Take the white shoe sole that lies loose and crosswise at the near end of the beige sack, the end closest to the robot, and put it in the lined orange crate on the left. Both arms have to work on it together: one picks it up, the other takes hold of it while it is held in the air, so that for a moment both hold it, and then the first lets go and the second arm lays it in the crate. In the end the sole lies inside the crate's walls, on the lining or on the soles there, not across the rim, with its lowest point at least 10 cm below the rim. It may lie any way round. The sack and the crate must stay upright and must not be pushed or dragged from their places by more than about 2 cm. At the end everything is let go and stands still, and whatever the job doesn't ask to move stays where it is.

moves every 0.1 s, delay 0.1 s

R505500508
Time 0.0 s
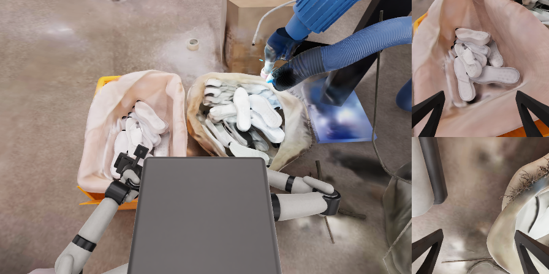C557 R550791377503600501503499600089e601702323 L434727372498561579588539472089e413693256

R512500517501501501500
R519500527501502502500
R523500530501503503500
R523501526500502502500
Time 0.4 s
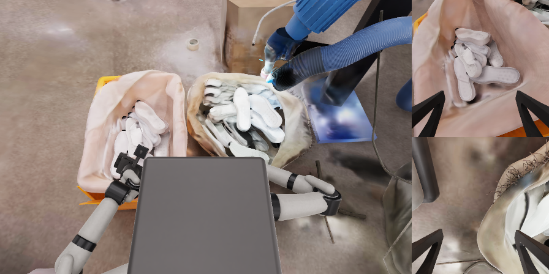C557 R554790386500600502504498600089e601702323 L434727372498561579588539472089e413693256

R522501526500502502500e498497504
R522502528500502503500e498499506
R522498532502502502500
R517497531501501503500
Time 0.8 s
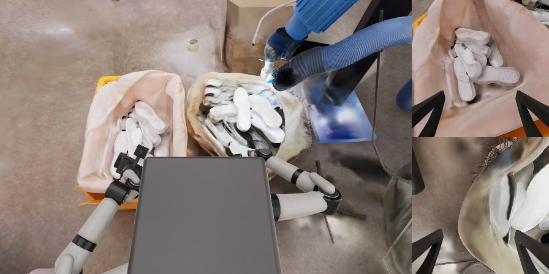C557 R564790397497600503507497600089e601702325 L434727372498561579588539472089e413693256

R518501529500501503500
R519503527500502503500
R518505528500502503500
R517507530500502503500
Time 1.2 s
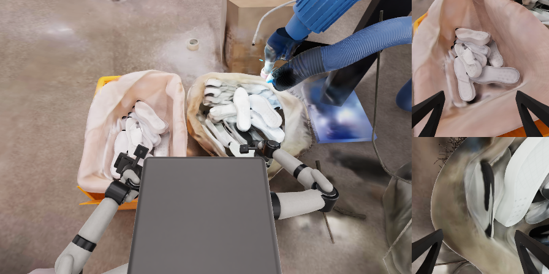C557 R572790409493600503509497600089e600705328 L434727372498561579588539472089e413693256

R515509528500501503500
R513514527501501502500
R512519528501501502500
R510521525
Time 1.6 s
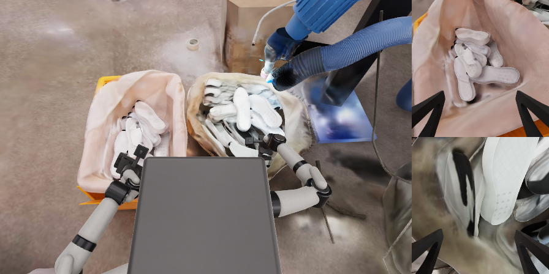C557 R578795420489599505512496599089e597712334 L434727372498561579588539472089e413693256

R506526521499500502500
R503528519
R501527515
R499520510
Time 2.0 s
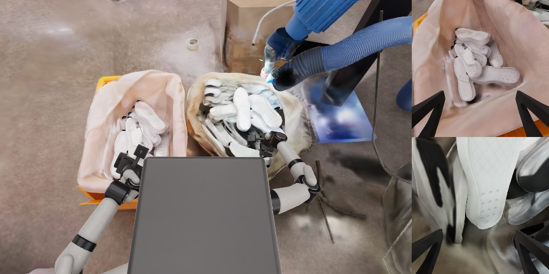C557 R581804428488599504513497599089e593720340 L434727372498561579588539472089e413693256

R498515509
R499513507501500501500
R499514505
R500512504
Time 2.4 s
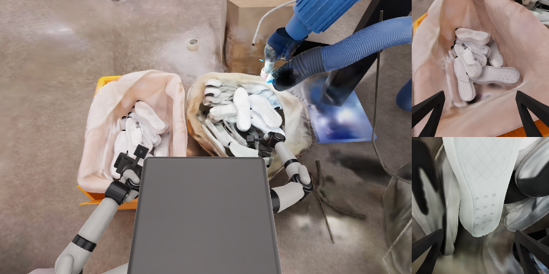C557 R580810430486599504513498599089e590725343 L434727372498561579588539472089e413693256

R500509505
R500506505
R501507504
R502507503
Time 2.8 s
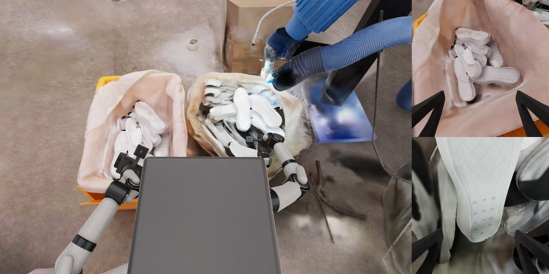C557 R580812431486599504512497599089e588727345 L434727372498561579588539472089e413693256

R502507503
R502507502
R502506502
R502504501
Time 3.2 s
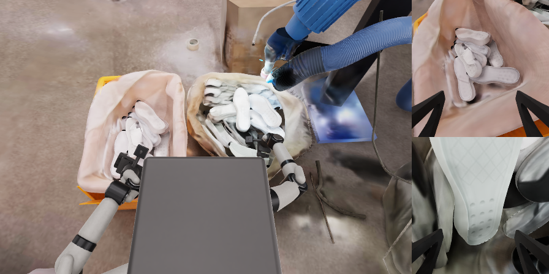C557 R580814432486599505512497599089e587729345 L434727372498561579588539472089e413693256

R503502501
R503501500
R503501501
R502502501
R503501500
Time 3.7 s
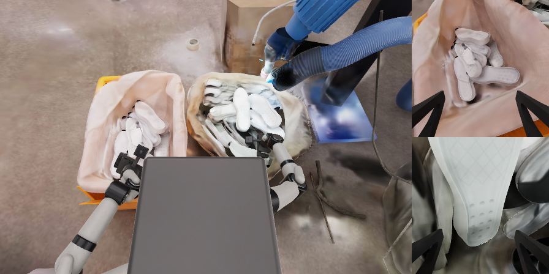C557 R580814432486599505512497599089e587729346 L434727372498561579588539472089e413693256

R502500500
hold
hold
R496509500498501501500
R491518499495503502500
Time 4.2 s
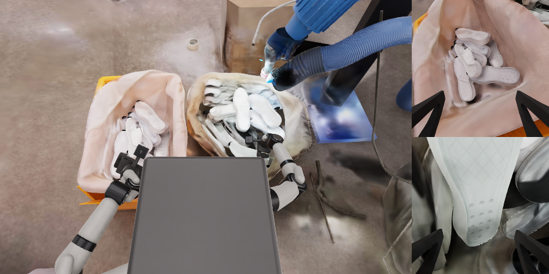C557 R580815433486599505513497599089e586730346 L434727372498561579588539472089e413693256

R490525497495502502500
R490526496497501502500
R492521498
R492511501
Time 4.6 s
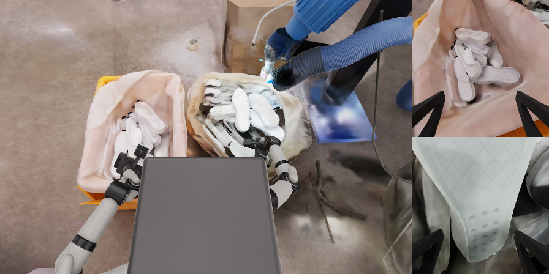C557 R578825431485599501516502599089e581734349 L434727372498561579588539472089e413693256

R493507502
R494507502
R496509501
R494509500
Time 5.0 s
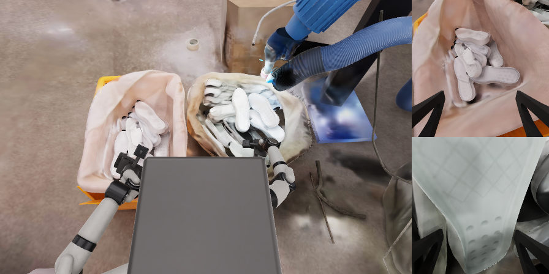C557 R577828432485599501516502599089e579736350 L434727372498561579588539472089e413693256

R494506501
R495505501
R496505501
R496505501
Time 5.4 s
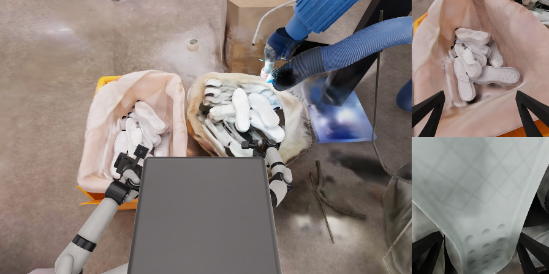C557 R577830432485599501516501599089e577738351 L434727372498561579588539472089e413693256

R495504501
R495501501500499501460
R496500501500499501460
R498499501500500501460
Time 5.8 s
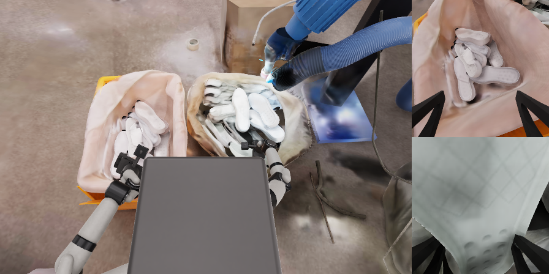C557 R576832432484599501516501599071e576739351 L434727372498561579588539472089e413693256

R498499501499500500460
R498499500499500500460
R498499500500499500460
R498499500
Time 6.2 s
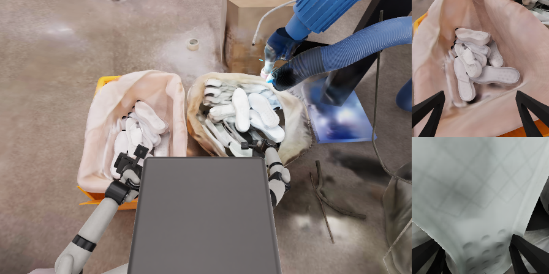C557 R576832432485599501516502599071e576739352 L434727372498561579588539472089e413693256

R498498501
R498499501
R498499501
hold
R499494499 L507501502500503502476
R498488498 L514502504500507504476
R502481496 L524503508500512507486
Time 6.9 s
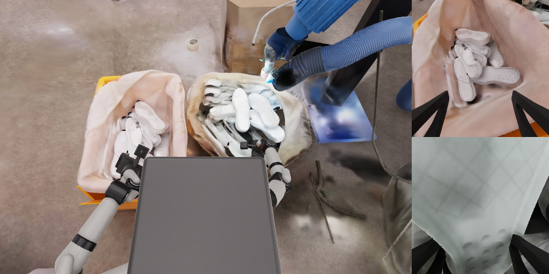C557 R573830432483598501514502599071e578737350 L436726373499560580586541470064e412691257

R506474495 L533506509499516509500
R507470496 L538507510499518510500
R506470496 L538508510498517510500
R504471495 L538509510499517511500
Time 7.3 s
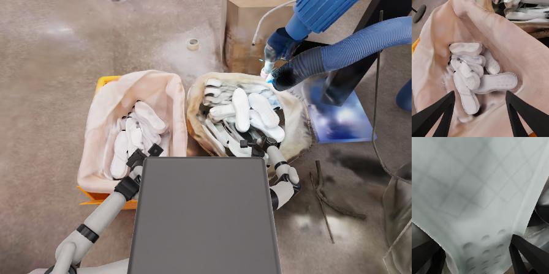C557 R573820430483599501514502599071e585732346 L448727378508561579572552453063e411684265

R502471495 L538508510500518512500
R501469495500502500490 L539507510501517511500
R500468495 L539507510501517511500
R498468495 L538504512503517512500
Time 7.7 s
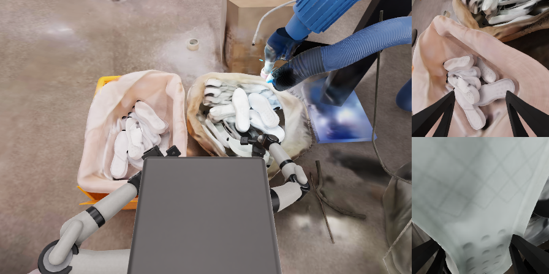C557 R571809427482598501515502599071e590725343 L463730382516562577550562439063e412674278

R495468494 L537503512503516512500
R491467494500501500490 L536504513504516512500e518475538
R490466494500502501490 L537503514505516512500e521476537
R489466495 L536504512505515513500
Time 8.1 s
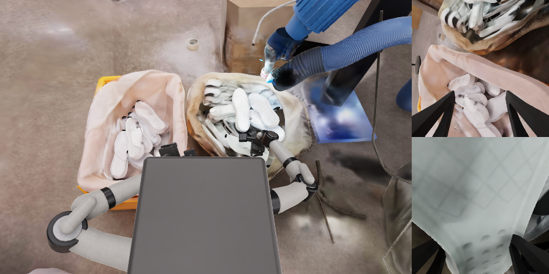C557 R566797424481598500516503599071e593718340 L477732386523562575526570434063e417666292

R487466494500502501490 L537504512505515512500
R492479497 L524500509504510507500
R492479497500502500490 L523503508504510506500
R488476494500503500490 L529502511506512508500
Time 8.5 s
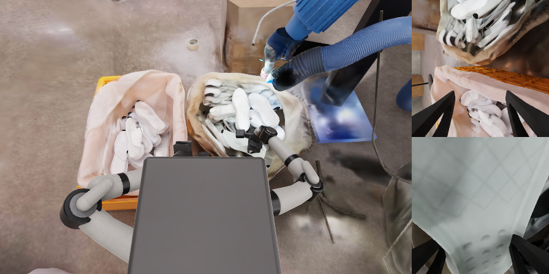C557 R562788422479598500518503598071e594712339 L487733390526561575506576435063e424660304

R488478496 L525501508504510506500
R488476498501501501490 L525502507504510507500
R489474495500503501490 L529502511506512509500
R490479496 L525502507505509507500
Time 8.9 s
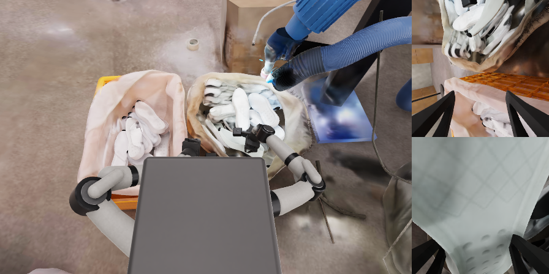C557 R555779419477597500520505598071e595709338 L498734394531559574487580442063e430658312

R488477498501501500490 L525503506505509507500
R488475495499503501490 L528502510507511508500
R489478496 L525501508505510506500
R490480498 L521502506505508505500
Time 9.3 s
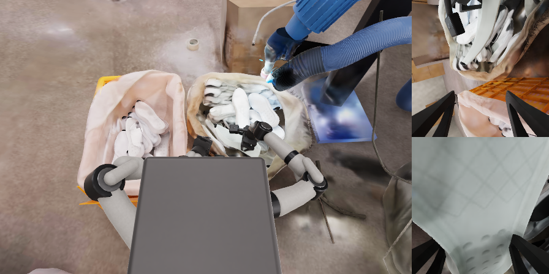C557 R549771417476597500520505598071e595705338 L507736396535558574472582449063e437657319

R492482497500502500490 L520501507505508506500
R489479497 L523502506505508506500
R492484498501501501490 L518501504504506504500e504507516
R495488499 L514501504503505503500e499508516
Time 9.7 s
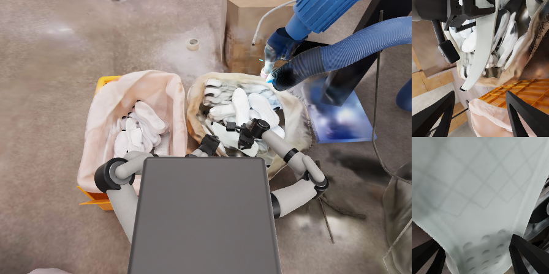C557 R545765416475597500521506598071e594702337 L514735399538555575462583459063e442657324

R496489500 L511504503502504503500
R498488502501502500490 L509503503502503503500
R497489502 L510501503502503502500
R497490502 L507499503502503502500e497506509
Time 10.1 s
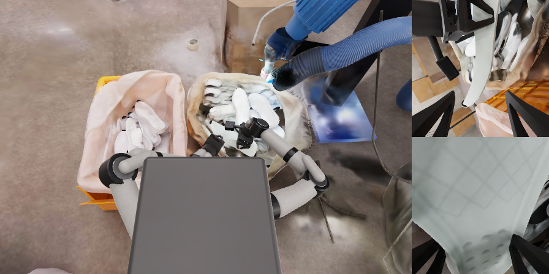C557 R544763415474597500523506597071e594701337 L517737400539554574458582462063e442659328

R497490501 L507499503502503502500e495508510
R497491501 L507501501
R497491501 L506502501501502501500
R499492502 L506500501
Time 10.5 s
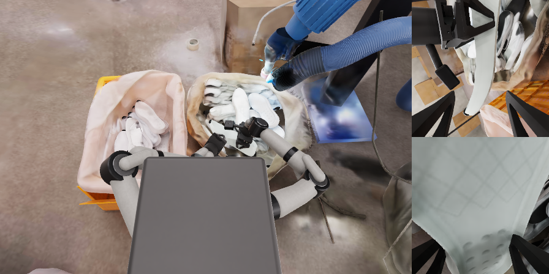C557 R543761414475597500523506597071e594700337 L519737401540553574455582466063e442661331

R498493502 L504500500
R499495502 Le496504504
R499496502 Le496504504
R500496503
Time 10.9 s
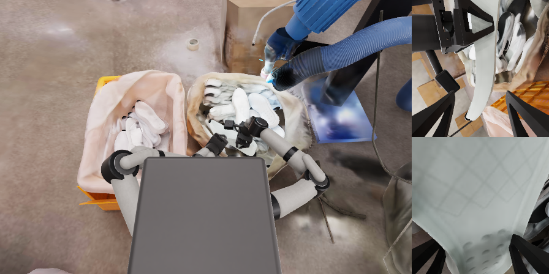C557 R543761414475597500523506597071e594700337 L520737402541553574454582467063e442662332

R500496503
R500496502
R501498501
hold
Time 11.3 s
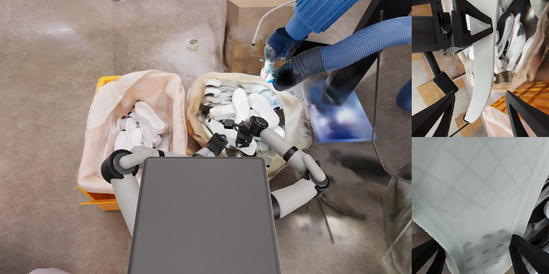C557 R543760415475597501523505597071e594700337 L521737401541553574454582467063e442662332

hold
hold
L502506505
L503511510501499500500
L505516517
